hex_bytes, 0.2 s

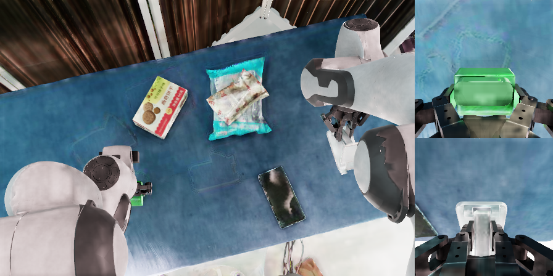R 355 1123 287, 12 86 -49, 97 1 24, 19. L -206 1166 138, -1 100 1, 100 1 3, 64. Camera 1245, 0 97 24, 100 0 0

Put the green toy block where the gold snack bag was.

800800800800800800FFA94273D7FF7F87F57FAB79
